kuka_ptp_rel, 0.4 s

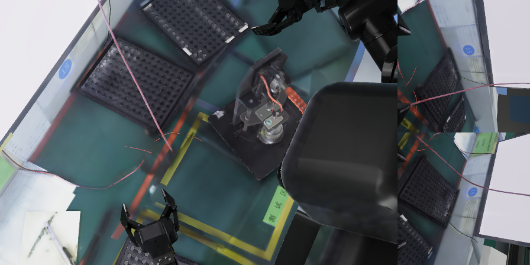R joints 24 -16 -42 -124 -1 38 68, 364 -429 282, 77 41 -49, 47 -88 0, 92. L joints 20 24 -22 -109 10 7 -14, 392 47 165, 72 -64 -27, -66 -75 2, 83. Camera 165 223 1207, 17 -33 -93, -89 -46 0

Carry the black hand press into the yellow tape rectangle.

R: PTP_REL {A1 4.54, A2 -2.30, A3 -4.06, A4 9.92, A5 -6.68, A6 -13.75, A7 5.23}
R: GRIP(82.1)
L: PTP_REL {A1 -3.96, A2 -0.01, A3 -5.44, A4 0.90, A5 -1.59, A6 0.84, A7 -5.20}
L: GRIP(82.7)
